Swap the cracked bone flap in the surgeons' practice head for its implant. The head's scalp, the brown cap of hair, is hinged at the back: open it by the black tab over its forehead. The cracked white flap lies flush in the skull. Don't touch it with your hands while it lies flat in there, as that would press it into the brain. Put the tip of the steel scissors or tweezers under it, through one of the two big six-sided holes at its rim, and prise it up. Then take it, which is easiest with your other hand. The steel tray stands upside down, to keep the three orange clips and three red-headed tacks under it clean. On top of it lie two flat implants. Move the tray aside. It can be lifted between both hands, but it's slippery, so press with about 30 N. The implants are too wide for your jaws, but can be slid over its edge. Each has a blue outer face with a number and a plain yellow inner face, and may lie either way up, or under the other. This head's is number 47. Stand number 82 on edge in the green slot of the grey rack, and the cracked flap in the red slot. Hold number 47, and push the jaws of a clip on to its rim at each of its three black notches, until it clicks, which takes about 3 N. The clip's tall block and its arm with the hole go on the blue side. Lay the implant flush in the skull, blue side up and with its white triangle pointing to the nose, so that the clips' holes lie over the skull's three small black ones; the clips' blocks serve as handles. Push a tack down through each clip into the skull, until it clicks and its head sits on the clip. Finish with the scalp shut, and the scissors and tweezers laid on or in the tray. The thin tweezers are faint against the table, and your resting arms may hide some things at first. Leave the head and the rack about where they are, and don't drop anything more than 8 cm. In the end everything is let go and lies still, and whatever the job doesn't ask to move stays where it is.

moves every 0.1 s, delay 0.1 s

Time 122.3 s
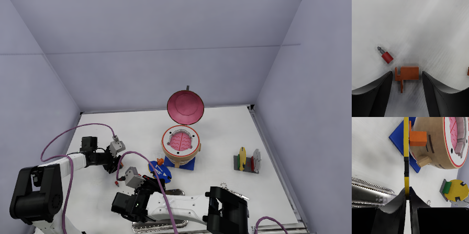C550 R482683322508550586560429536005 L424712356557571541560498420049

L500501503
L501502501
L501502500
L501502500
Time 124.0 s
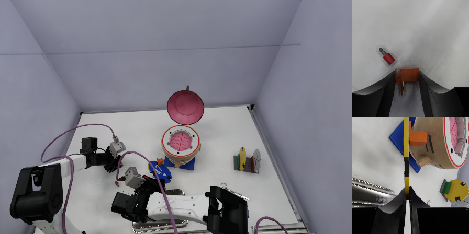C550 R482683322508550586560429536005 L424713357557570543560501420037

hold
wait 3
L502490493495499498490
L505479486490499497490
L517466477478493490490
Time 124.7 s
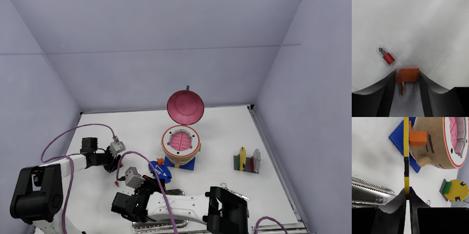C550 R482683322508550586560429536005 L424713356557571542560499420037

L528454471469488485490
L541444470462483480490
L550440468456481478490
L553439463449479478490
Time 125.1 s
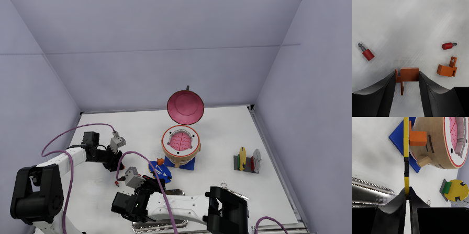C550 R482683322508550586560429536005 L430705350562574527566470432037

L552439459444478480490
L550439457440477483490
L548438456437477486490
L545434459438478490490
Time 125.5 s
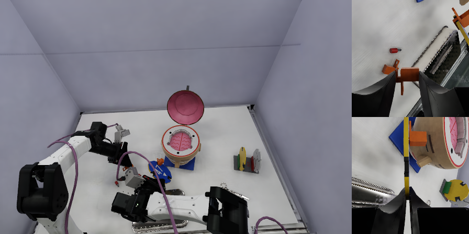C550 R482683322508550586560429536005 L445689342572569507567433469037

L543430464439478493490
L540440471450482495490
L538452478461485496490
L534470483474490497490
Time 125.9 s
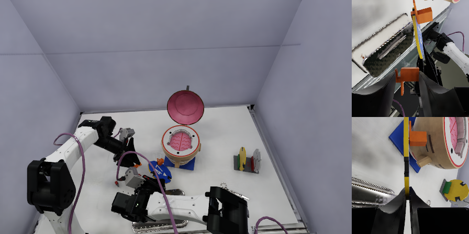C550 R482683322508550586560429536005 L457674335577562487563425517037

L531482488485494497490
L528491490493496497490
L526498491498497497490
L523501487499499497490
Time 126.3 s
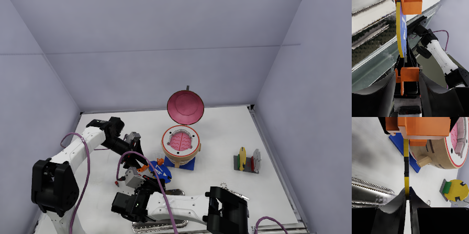C550 R482683322508550586560429536005 L466671331578559480562430535037

L520498485501500497490
L514491491504500496490
L509487495505499495490
L505486499505499495490
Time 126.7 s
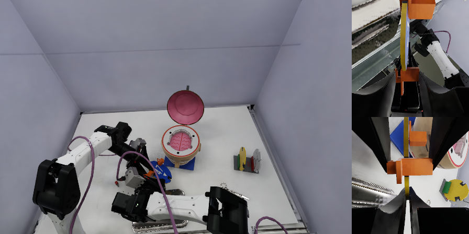C550 R482683322508550586560429536005 L471675327578559477563432538037

L503487500505499495490
L503487499505500496490
L503487499505500496490
L502488499505500496490
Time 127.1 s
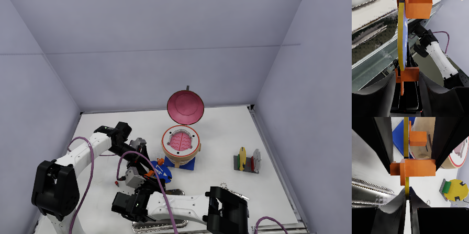C550 R482683322508550586560429536005 L472675327578558478562431538037

L502491498503501497490
L501497498
hold
L500502499
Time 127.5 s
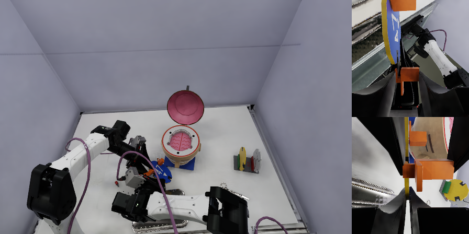C550 R482683322508550586560429536005 L472671327580556481559427535037

L500503500
L500503500
L500503500
L500503500
L500503501
L500502501
L500502501
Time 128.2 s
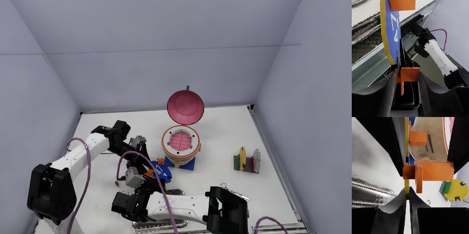C550 R482683322508550586560429536005 L472671327580556480559427534037

hold
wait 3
L502501502
L504503504
L505506505
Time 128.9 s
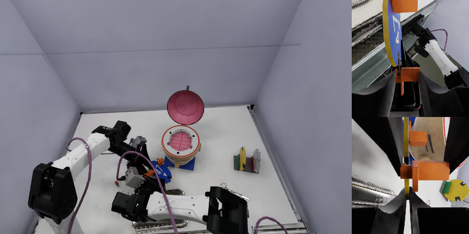C550 R482683322508550586560429536005 L473672327580556480560428535037

L506506506
L503506507501498500490
L501506507
L502506507
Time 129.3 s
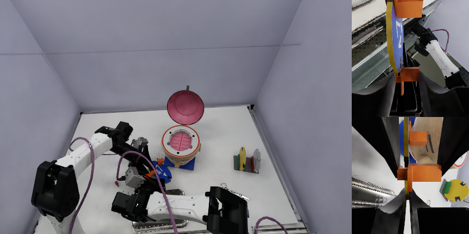C550 R482683322508550586560429536005 L474674327580556478560428535037

L504507506
L506508506
L507508505
R495496499501499502496 L507512508500499501490
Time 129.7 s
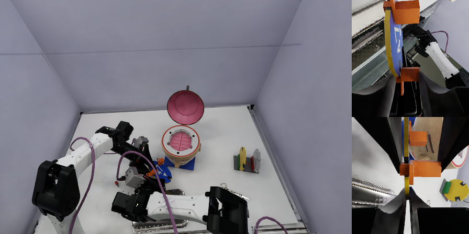C550 R482683322508550586560429536005 L474675328580556480560427534037

R490491498502498505496 L507516510501499502490
R488489498503498506496 L506516511503499502490
R487486499504499507496 L504514513505499503490
R487485500504499507496 L504512512506499503490
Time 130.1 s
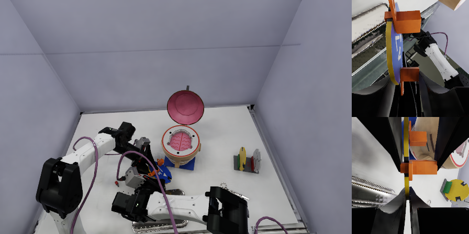C550 R482684322508551586560429537005 L476677329580556479559428535037

R488485500504499507496 L503510510505499503490
R488485500504499507496 L502509509505499503490
R488485500504499507496 L502509509505499503490
R491488500503499505496 L502506506503499502490
R495492501502500503496 L502503504502499502490
R499496501501500501496 L501500502501499501490
R502499502501501499496 L501497500500499501490
R502499502 L501497500
R502499502 L501497500
R502499502 L501497500
R502499502 L501497500
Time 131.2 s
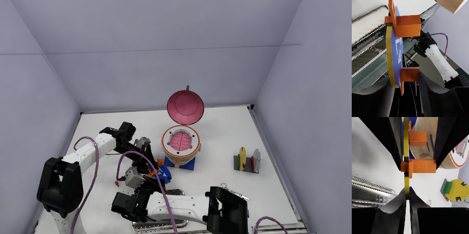C550 R482684322508551586560429537005 L476678330580556479559428535037

R502499502 L501497500
R501499502 L501497500
L500497500
L500497501
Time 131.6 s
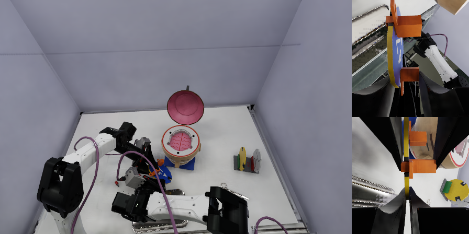C550 R482684322508551586560429537005 L476678330580556479560429536037

L500497501
L500497501
L500498500
hold
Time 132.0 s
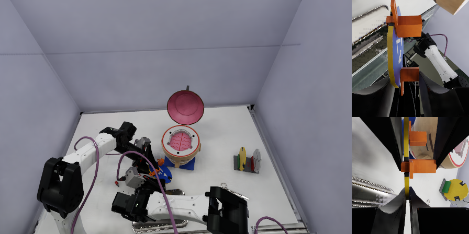C550 R482684322508551586560428537005 L476677330580556479560429536037

hold
hold
hold
hold
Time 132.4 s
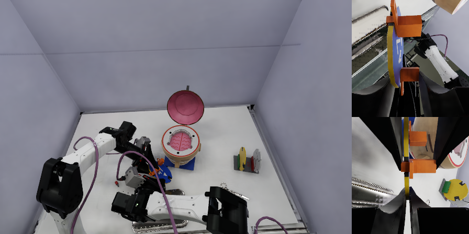C550 R482683322509550586560428536005 L476677330580557480560428535037

hold
L500500499499500499514
L500500499499500499513
L485491498498501500513
R502502499 L470482496496502501500
R504503498 L450488503499500511500
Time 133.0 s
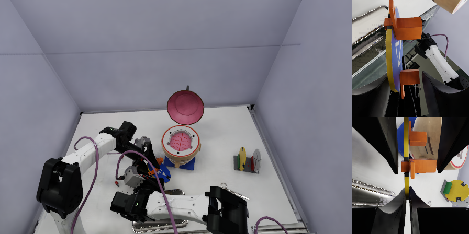C550 R481683323507550587562430535005 L476677330579557479560428535048

R504503498498499497496 L436497509503498521500
R509494491501490490496 L429527505508494540487
R514485484504481482496 L428550497511492554487
R520474477509469471496 L434565498515487562490
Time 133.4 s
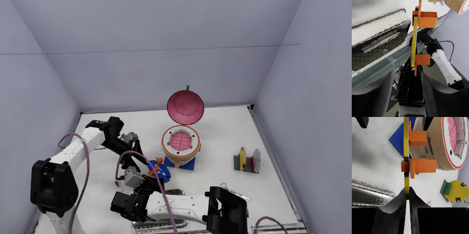C550 R482684322507549587558427536005 L461676333568572486571439535041

R519458473513460466496 L440575505517481564500
R505447483517461467496 L451573514520479557500
R492444494519465469496 L457567520523478551500
R484456503516475476496 L466548516520482537500
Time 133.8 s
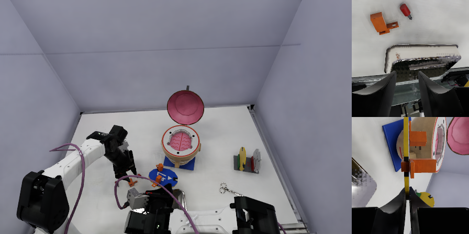C550 R488676315489541591520411542005 L448694328522598500590480539036

R486471505513483481496 L474532512516487526500
R491482502508489487496 L480516511512491516500
R495488500505493493496 L483509509508493511500
R498491499502496497496 L486506506504495508500
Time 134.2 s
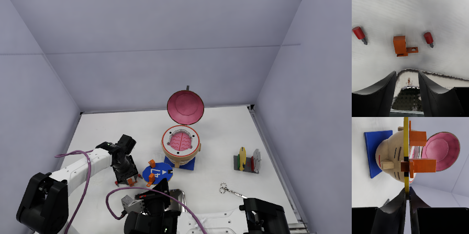C550 R485668316481532593497405532005 L444703330499599513589495546036

R500493498501497499496 L487506503502497507500
R500495497 L488506501501498506500
R500495497 L488506500501498506500
R500496498 L490506499500498505500
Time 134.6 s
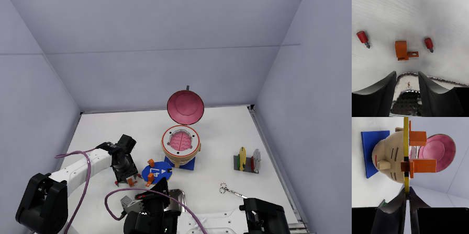C550 R484667316481532593494405531005 L443703331496599516588496547036

R501497498 L492505499499499503500
L496503500
L497502500
R499503499 L499502499
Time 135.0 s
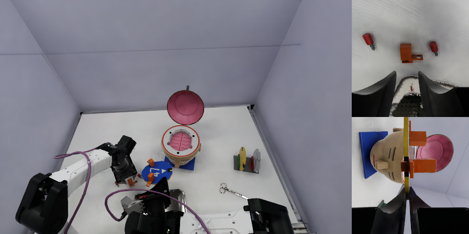C550 R485666316479531593495405530005 L441704331493598516588499548036

R499503500 L499502499
R499502500 L500502499
R499502500 L500502499
R499502500 L500502499
R499502500 L500502499
R499502500 L500502499
R499502500 L500502499
R499502500
R499502500
R499502500
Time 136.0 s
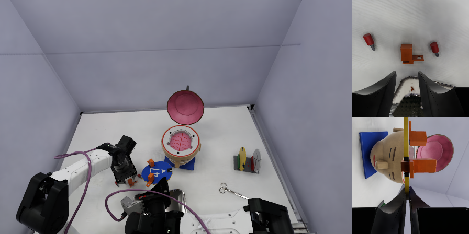C550 R485666316479531593494405530005 L441705331492598516588499548036

hold
hold
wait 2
L500503494489501494500
L501506489477503488500
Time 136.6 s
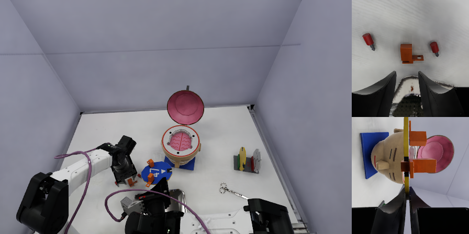C550 R484666316479531593494405531005 L441705331493599515588499548036

L499509494469502485500
L501506500468502482500
L502508507476502485500
L503512509483501488500
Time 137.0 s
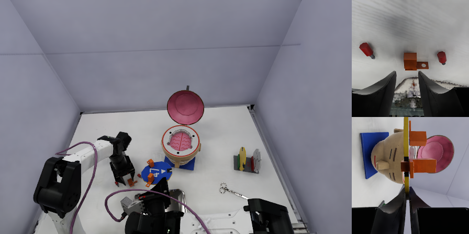C550 R484666316479531593494405531005 L439711332505599490587501550036

L503512504489501492500
L504512500494501495500
L504504499497501497500
L503500500
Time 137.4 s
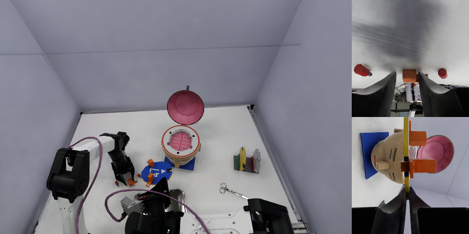C550 R484666316479531593494405531005 L438717333513597478587500550036

L502500500
L502500501
L502500501
L502500501
L502500501
L502500501
hold
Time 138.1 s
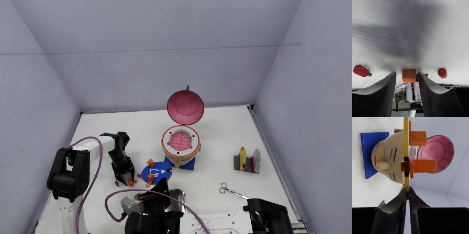C550 R484666316479531593494405531005 L439717333514596477587499549036

hold
hold
hold
L500500501501500500479
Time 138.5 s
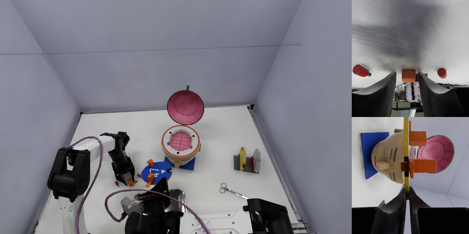C550 R484666316479531593494405531005 L439717333514596477587499549036

L500500501501500500479
L500500501501500500485
hold
hold
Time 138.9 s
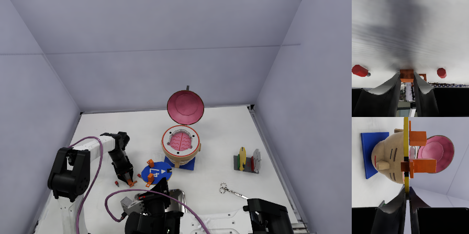C550 R484666316479531593494405531005 L439717333514596477587499549020

hold
L500500501501500500480
hold
hold
hold
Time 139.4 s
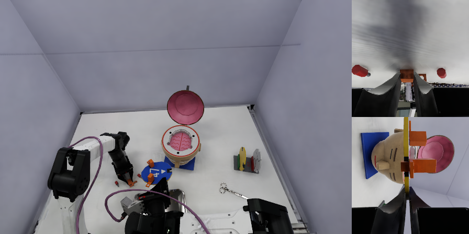C550 R484666316479531593494405531005 L439717333514596477587499549019

hold
L498486497499501501490
L498472494498502502490
L492456498505506505490
L488440501511510508490
L480418503524516512490
L475404503533521515490
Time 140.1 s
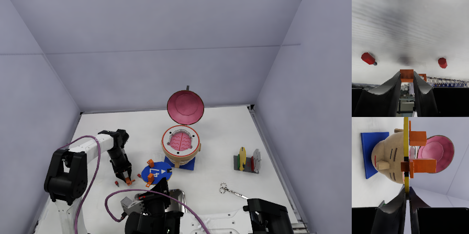C550 R484666316479531593494405531005 L437709334509598482589500546019

L473397501540521520490
L472398499544520524490
L489407500548514525490
L505414504551510524490
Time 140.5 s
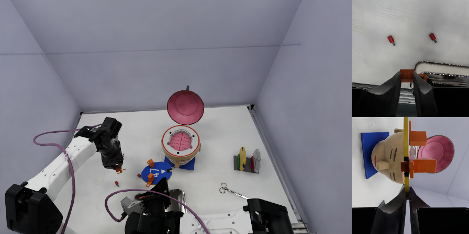C550 R484666316479531593494405531005 L433681336496598521595498530019

L530427505550506516490
L548433508549502507490
L559448505539498499490
L566458502531496495490
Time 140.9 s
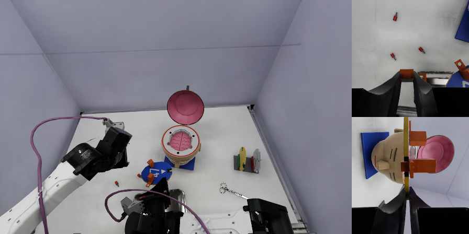C550 R484666316479531593494405531005 L446656334489573568599504512019

L571474502519494494490
L578483506513493495490
L580495504509493495490
L577505497506493498490
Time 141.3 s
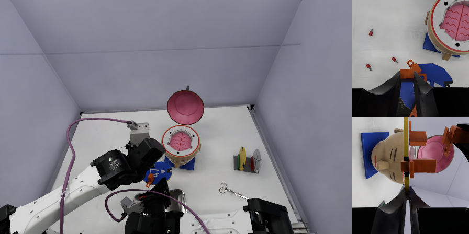C550 R484666316479531593494405531005 L472651334493560579600500509019

L563510491505495498490
L553508489506496498490
L530509490505496498490
L517506492505495497490
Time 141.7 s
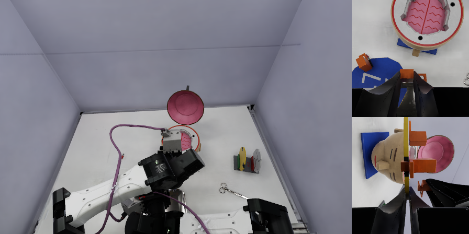C550 R484666316479531593494405531005 L495658332494559580600499509019

L507508493505496499490
L502510493504497500490
L500509495504497502490
L498507498503498502490
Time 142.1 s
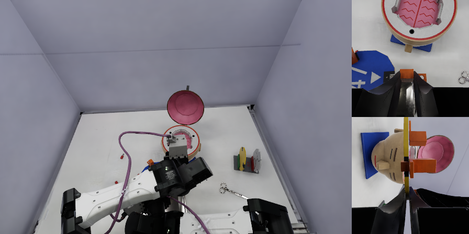C550 R484666316479531593494405531005 L499661329493559581599498510019

L498500501504497501490
L497498502504497501490
L497498502503498501490
L497498502503498501490
